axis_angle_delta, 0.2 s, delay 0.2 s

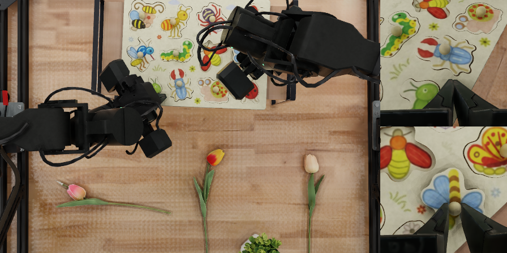R 153 -109 174, 20 17 -97, 68 -74 1, 11. L 69 73 164, 35 -61 -71, -86 -51 1, 0. Camera 3 5 871, 1 1 -100, 0 -100 -1

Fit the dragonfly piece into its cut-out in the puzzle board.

right position: 0.0 -0.1 -0.6; rotation: 0.87 0.35 0.36 0.1; gripper: 0.0
left position: 0.0 0.0 0.0
